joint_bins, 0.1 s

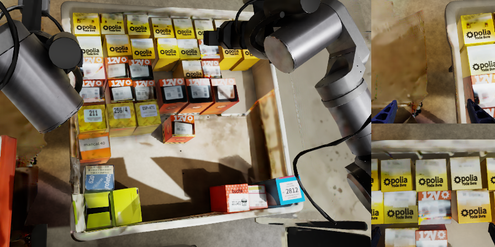R joints -42 -20 27 -81 -18 75 -59, 509 -128 183, 50 5 -87, 10 -100 0, 103. L joints -26 53 -38 -106 26 63 38, 444 255 188, 56 0 -83, 0 -100 1, 70. Camera 139 210 845, 23 -31 -92, -7 -95 31

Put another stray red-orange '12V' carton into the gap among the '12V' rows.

127 128 131 130 128 126 130 255 128 128 128 128 128 128 128 172
